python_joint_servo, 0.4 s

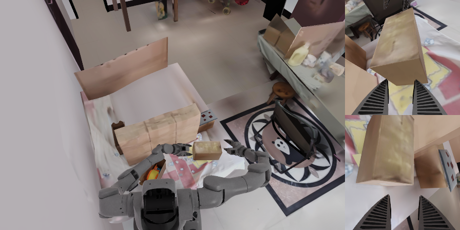R joints -1 -77 -101 -52 4 43 -1, 510 -518 143, 64 30 -71, 75 -4 66, 64. L joints 22 5 57 -65 20 15 -37, 501 -230 98, 24 -65 -72, -94 4 -35, 58. Camera -174 -43 1602, 57 -3 -82, -7 -100 -1
right.servo_j([-0.014, -1.336, -1.757, -0.910, 0.071, 0.742, -0.015])
right.gripper.move(0.064)
left.servo_j([0.376, 0.092, 0.991, -1.132, 0.341, 0.266, -0.643])
left.gripper.move(0.058)

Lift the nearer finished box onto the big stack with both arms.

right.servo_j([-0.257, -1.237, -1.739, -0.889, -0.075, 0.635, -0.501])
right.gripper.move(0.062)
left.servo_j([0.354, 0.032, 1.002, -1.046, 0.342, 0.248, -0.620])
left.gripper.move(0.060)
